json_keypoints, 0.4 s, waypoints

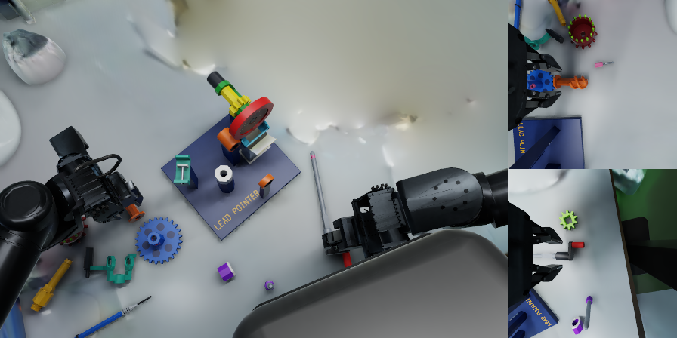R 166 -146 59, 0 18 -98, 22 96 17, 46. L 386 236 70, 0 0 -100, 24 -97 0, 40. Camera 164 42 907, 23 -9 -97, -36 -93 0
{"right": {"points": [166.4, -166.7, 176.7, 158.8, -177.1, 52.9, 173.4, -114.1, 64.1]}, "left": {"points": [386.2, 236.0, 190.0, 393.1, 206.5, 70.1, 379.0, 264.7, 69.9]}}

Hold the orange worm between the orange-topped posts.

{"right": {"points": [166.4, -166.0, 177.0, 159.3, -175.7, 53.3, 173.4, -113.7, 64.5]}, "left": {"points": [386.4, 235.8, 185.3, 393.6, 205.8, 65.4, 379.2, 264.9, 65.2]}}
